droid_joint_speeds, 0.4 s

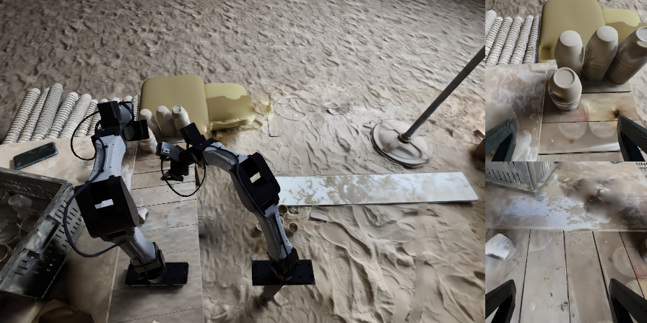R joints 39 122 93 -20 -44 -41, 341 212 626, -6 84 -54, 100 9 3, 82. L joints 17 95 80 -27 7 6, 460 328 711, 74 10 -66, 13 -99 0, 87. Camera -187 -48 1427, 57 -3 -82, -2 -100 2

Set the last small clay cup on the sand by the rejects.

[0.12, 0.63, 0.89, -0.99, -0.26, -1.30, 0.18, 0.00, 0.00, 0.00, 0.00, 0.00, 0.00, 0.11]
